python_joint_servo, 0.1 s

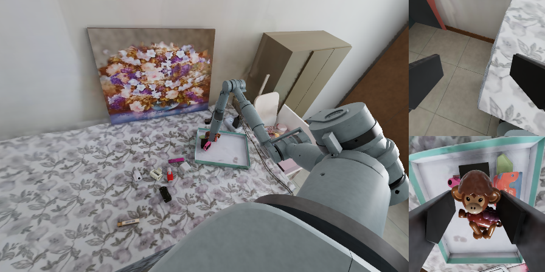R joints 133 -50 -83 -61 33 103 -56, 473 -666 94, -1 6 -100, 55 -83 -6, 54. L joints -85 -89 105 -118 14 60 -15, 526 399 109, 69 0 -73, 0 -100 0, 88. Base. Head -48 52. Camera 106 -43 862, 37 -56 -74, -72 -67 15
right.servo_j([2.315, -0.875, -1.451, -1.064, 0.570, 1.791, -0.985])
right.gripper.move(0.054)
left.servo_j([-1.479, -1.551, 1.827, -2.065, 0.247, 1.044, -0.268])
left.gripper.move(0.088)
base.move(0.000, 0.000, 0.000)
head.move(-0.837, 0.906)

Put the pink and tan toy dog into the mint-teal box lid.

right.servo_j([2.310, -0.800, -1.443, -0.977, 0.610, 1.752, -1.161])
right.gripper.move(0.048)
left.gripper.move(0.087)
head.move(-0.836, 0.906)
